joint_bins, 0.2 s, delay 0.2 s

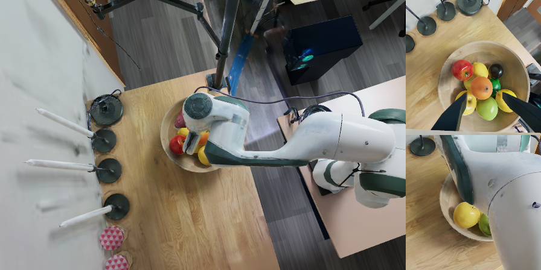R joints -28 13 -5 -96 -1 110 55, 532 -338 180, 0 1 -100, -68 -73 0, 85. Camera 580 -165 1107, -6 -17 -98, -95 32 0

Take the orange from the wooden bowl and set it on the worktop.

128 131 128 124 128 135 128 255
